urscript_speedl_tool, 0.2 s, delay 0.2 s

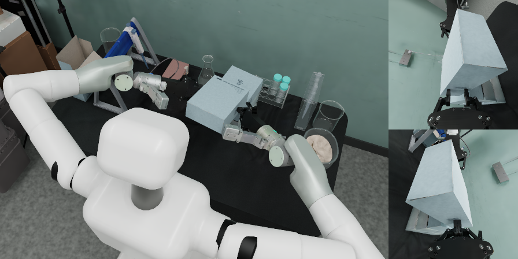R 156 969 717, -43 30 85, 25 -87 43, 0. L 13 975 805, 96 29 2, -26 87 -42, 31. Camera 1255, 0 83 55, 100 0 0

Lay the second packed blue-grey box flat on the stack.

speedl(in_tool([-0.085, 0.041, 0.063, -0.13, -0.02, -0.15]), a=5) # right
rq_move(255) # right
speedl(in_tool([-0.092, -0.042, 0.056, 0.10, 0.00, 0.19]), a=5) # left
rq_move(141) # left
